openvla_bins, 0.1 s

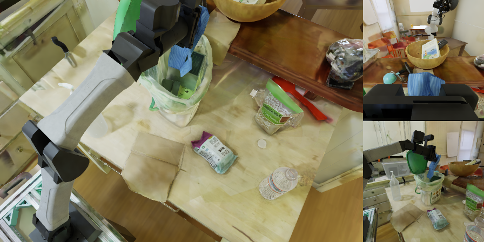R 27 -245 679, 50 -60 62, 85 49 -21, 18. Camera 829, 1 -45 -89

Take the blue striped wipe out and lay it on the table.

129 130 125 129 129 131 0
